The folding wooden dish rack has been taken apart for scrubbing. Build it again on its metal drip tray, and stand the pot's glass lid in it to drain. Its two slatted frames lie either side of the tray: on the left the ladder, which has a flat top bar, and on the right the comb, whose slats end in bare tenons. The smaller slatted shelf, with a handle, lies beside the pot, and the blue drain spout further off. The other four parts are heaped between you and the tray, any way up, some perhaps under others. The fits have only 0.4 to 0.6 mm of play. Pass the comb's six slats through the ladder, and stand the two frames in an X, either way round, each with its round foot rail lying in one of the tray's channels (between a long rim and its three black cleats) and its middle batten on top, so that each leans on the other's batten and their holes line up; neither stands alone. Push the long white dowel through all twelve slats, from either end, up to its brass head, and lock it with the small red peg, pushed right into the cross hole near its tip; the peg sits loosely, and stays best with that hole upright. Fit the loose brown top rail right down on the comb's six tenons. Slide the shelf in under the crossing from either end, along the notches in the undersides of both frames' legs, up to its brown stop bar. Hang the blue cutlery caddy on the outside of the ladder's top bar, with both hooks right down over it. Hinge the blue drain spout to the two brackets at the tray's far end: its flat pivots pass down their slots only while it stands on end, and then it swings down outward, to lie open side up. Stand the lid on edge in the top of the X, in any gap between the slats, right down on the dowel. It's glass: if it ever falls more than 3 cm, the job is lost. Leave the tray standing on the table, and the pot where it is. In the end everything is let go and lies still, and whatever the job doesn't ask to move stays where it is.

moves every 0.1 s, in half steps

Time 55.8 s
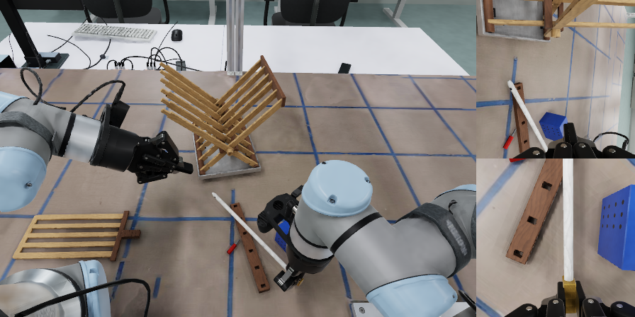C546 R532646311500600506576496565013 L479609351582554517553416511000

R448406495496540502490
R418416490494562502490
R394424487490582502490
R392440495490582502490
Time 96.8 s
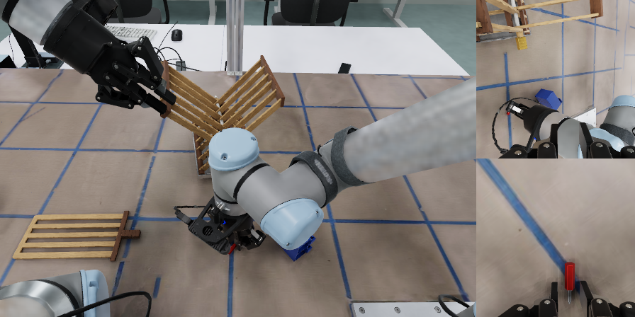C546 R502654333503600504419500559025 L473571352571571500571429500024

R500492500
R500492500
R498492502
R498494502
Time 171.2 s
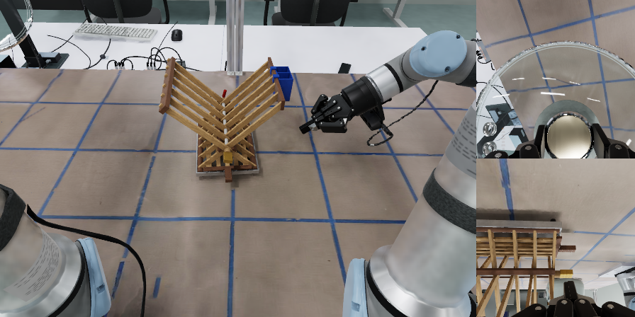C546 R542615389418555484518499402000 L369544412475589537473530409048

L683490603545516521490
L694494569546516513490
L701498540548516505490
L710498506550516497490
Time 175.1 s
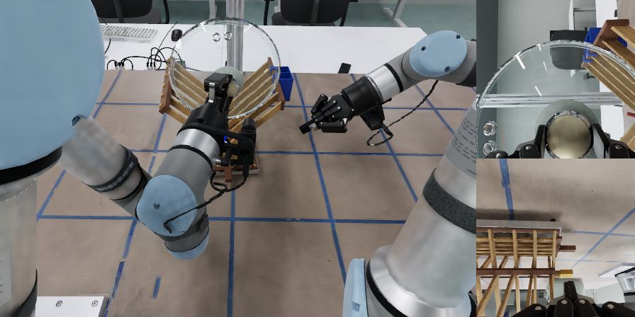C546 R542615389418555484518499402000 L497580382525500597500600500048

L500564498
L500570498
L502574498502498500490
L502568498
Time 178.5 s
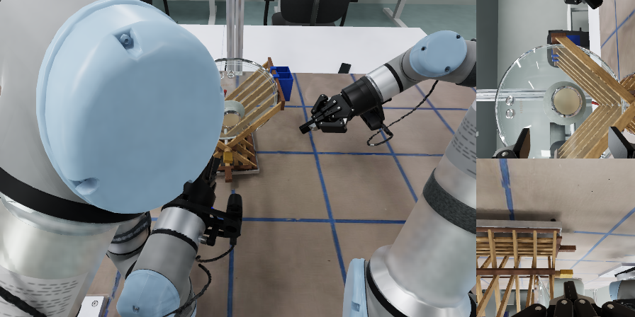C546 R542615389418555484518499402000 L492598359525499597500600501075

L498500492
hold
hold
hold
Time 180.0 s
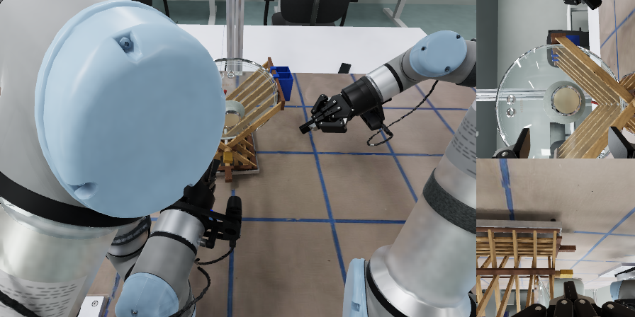C546 R542615389418555484518499402000 L492598358524499597500600501075

done
